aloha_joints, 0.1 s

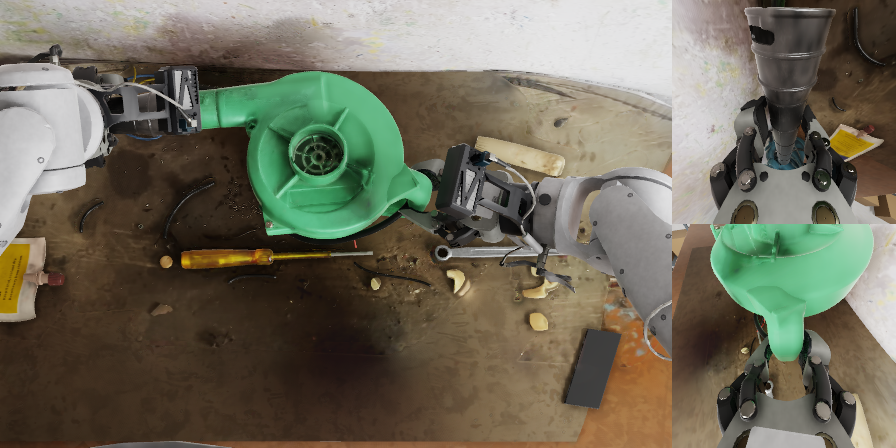R joints -22 -55 -1 -55 -51 -48 -23, 485 -67 94, 10 91 -39, 99 -11 0, 38. L joints 49 -54 -56 -94 68 -47 -78, 511 285 139, 42 9 -90, -88 -20 -43, 43. Camera 198 -24 1014, 25 4 -97, 15 -99 0
[0.860, -0.947, -0.982, -1.644, 1.186, -0.828, -1.364, 0.35, -0.390, -0.964, -0.022, -0.968, -0.896, -0.843, -0.401, 0.31]

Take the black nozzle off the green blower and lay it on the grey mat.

[0.859, -0.947, -0.984, -1.645, 1.192, -0.824, -1.364, 0.00, -0.390, -0.964, -0.022, -0.968, -0.896, -0.843, -0.401, 0.00]
